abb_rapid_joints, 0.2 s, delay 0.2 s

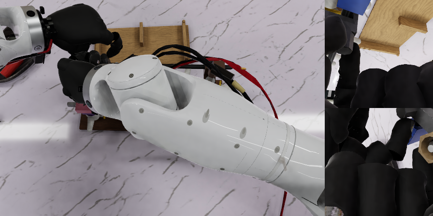R joints -51 -80 22 -91 -109 -36 24, 433 139 135, 44 -16 -89, -33 -94 1, 21, tips -13 -123 208, -5 -150 197, -24 -125 103, -9 -127 94, 10 -120 89. L joints 49 -44 -34 -77 41 -38 -7, 480 128 128, -36 -38 -85, 76 -65 -3, 9, tips 7 151 189, 4 160 183, -15 136 94, 0 135 82, 16 127 79. Camera 151 -2 700, 35 2 -93, 0 -100 -2
T_ROB_R: MoveAbsJ [-51.2,-80.3,22.1,-91.1,-109.0,-36.2,24.5], vmax, fine, tool0;
T_ROB_R: g_MoveTo 21.5;
T_ROB_R: Set_thumb [-13.5,-122.5,207.9];
T_ROB_R: Set_index [-5.0,-150.1,197.3];
T_ROB_R: Set_middle [-24.2,-124.9,103.2];
T_ROB_R: Set_ring [-8.6,-126.9,94.0];
T_ROB_R: Set_little [9.8,-120.1,89.3];
T_ROB_L: MoveAbsJ [48.8,-44.1,-34.0,-77.3,41.4,-38.0,-7.3], vmax, fine, tool0;
T_ROB_L: g_MoveTo 8.6;
T_ROB_L: Set_thumb [7.0,150.8,189.2];
T_ROB_L: Set_index [4.0,160.1,183.4];
T_ROB_L: Set_middle [-14.8,135.7,93.9];
T_ROB_L: Set_ring [0.3,135.5,82.4];
T_ROB_L: Set_little [15.9,126.5,79.4];

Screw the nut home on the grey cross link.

T_ROB_R: MoveAbsJ [-50.7,-80.3,21.6,-90.9,-107.2,-35.1,26.3], vmax, fine, tool0;
T_ROB_R: g_MoveTo 4.6;
T_ROB_R: Set_thumb [-13.3,-122.4,207.9];
T_ROB_R: Set_index [-5.1,-150.3,197.5];
T_ROB_L: MoveAbsJ [48.8,-44.1,-34.0,-77.4,41.4,-37.9,-7.3], vmax, fine, tool0;
T_ROB_L: g_MoveTo 0.0;
T_ROB_L: Set_thumb [6.7,150.6,189.4];
T_ROB_L: Set_index [4.2,159.7,183.2];
